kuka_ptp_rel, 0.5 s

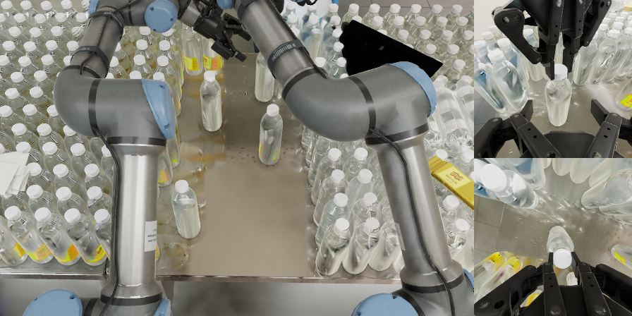R joints -67 -138 -39 -93 90 92, 794 -109 218, -1 0 -100, -94 -34 1, 29. L joints -91 -147 -42 -96 34 106, 800 -55 189, -15 -83 -53, -99 17 0, 88. Camera -252 -39 1077, 59 1 -80, 2 -100 0

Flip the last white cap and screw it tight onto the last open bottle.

R: GRIP(0.2)
L: PTP_REL {A1 -2.03, A2 -0.96, A3 -2.66, A4 6.75, A5 -0.59, A6 -3.60}
L: GRIP(87.5)
